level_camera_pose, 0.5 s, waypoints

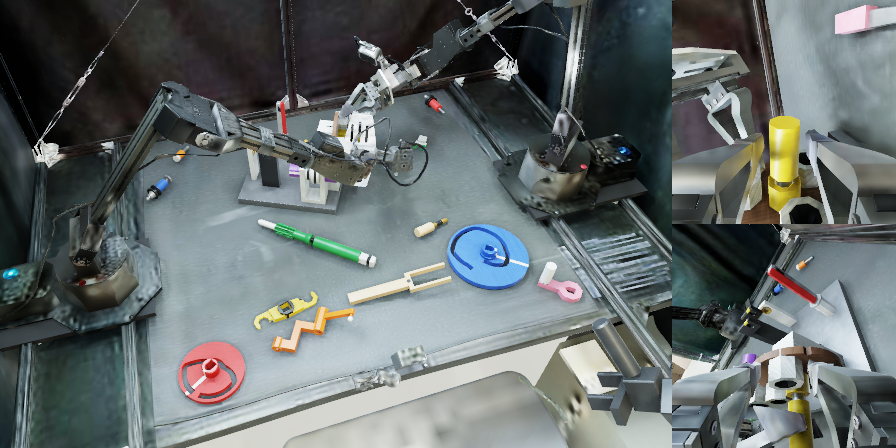R 15 739 983, -87 37 -33, 11 79 60, 41. L 50 775 957, 14 38 91, -6 92 -38, 30. Camera 864, 0 74 67, 100 0 0
R504685496413537467511579560041 L512694489514538591494592462030

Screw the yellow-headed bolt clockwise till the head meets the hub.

R512681499413537467511579560041 L512688477516538591493592463030
